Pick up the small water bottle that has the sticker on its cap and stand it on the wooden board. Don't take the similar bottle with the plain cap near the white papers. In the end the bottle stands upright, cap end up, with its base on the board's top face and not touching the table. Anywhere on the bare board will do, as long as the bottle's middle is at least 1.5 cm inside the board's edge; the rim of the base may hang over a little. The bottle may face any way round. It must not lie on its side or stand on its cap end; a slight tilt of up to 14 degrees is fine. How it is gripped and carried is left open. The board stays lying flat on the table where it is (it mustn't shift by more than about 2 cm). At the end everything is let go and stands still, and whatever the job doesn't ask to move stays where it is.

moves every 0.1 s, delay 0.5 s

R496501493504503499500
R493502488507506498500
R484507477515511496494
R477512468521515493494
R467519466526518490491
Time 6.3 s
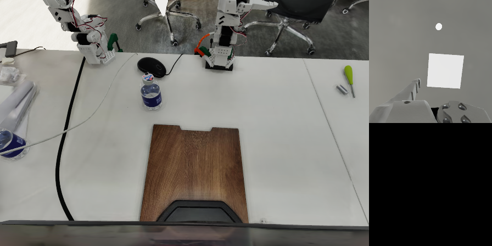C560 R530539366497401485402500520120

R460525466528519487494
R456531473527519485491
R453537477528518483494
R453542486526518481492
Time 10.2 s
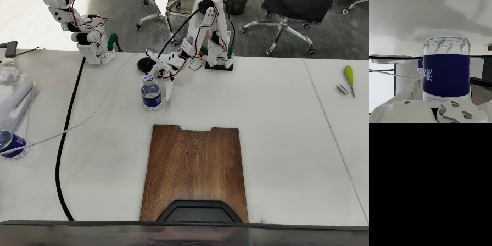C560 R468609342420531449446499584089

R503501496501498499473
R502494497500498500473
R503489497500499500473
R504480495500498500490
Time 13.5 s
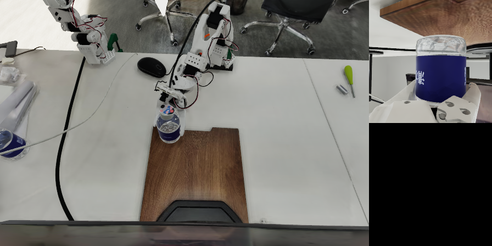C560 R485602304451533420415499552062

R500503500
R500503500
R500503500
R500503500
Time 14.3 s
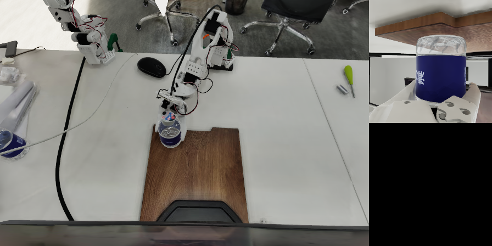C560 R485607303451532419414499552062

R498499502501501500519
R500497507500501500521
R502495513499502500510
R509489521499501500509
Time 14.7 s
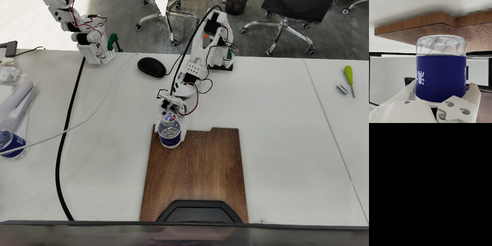C560 R485607303451531419414499552062

R512482527498501501506
R514474529498501502505
R514468530
R510470522497501501500
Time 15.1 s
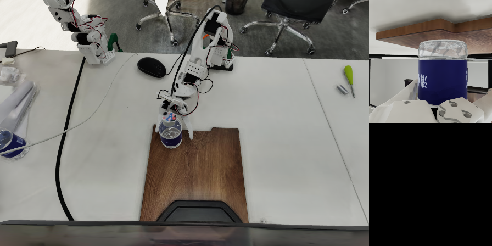C560 R485608304451533419414499552083

R506476514
R502486507
R499493503
R498498502
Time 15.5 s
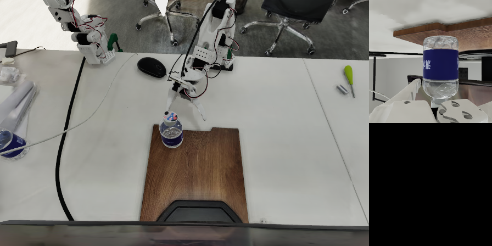C560 R492602315451533419415499552091

R498498502
R498498502
R498498502
R499499501
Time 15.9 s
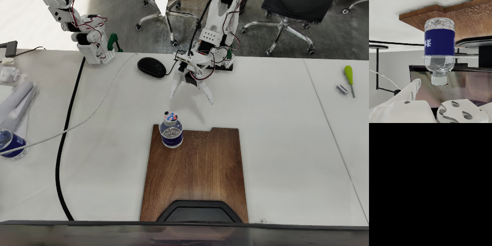C560 R494594319450530419415499552091

hold
hold
hold
hold
hold
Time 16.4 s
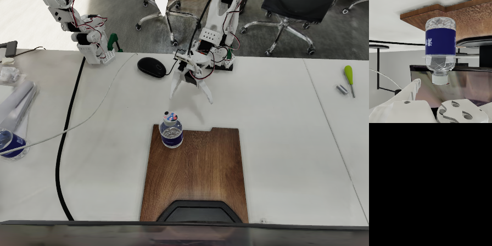C560 R494594320450530419415499553091

hold
hold
hold
hold
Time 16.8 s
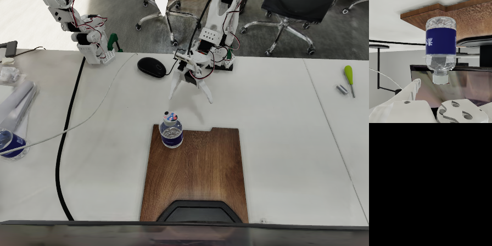C560 R494594320450530419415499553091

hold
hold
hold
hold
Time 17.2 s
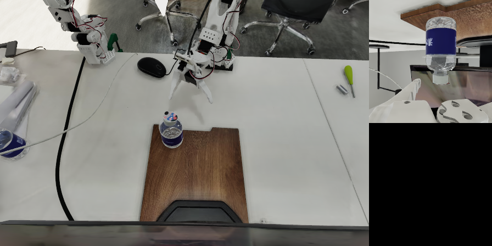C560 R494594320450530419415499553091

done
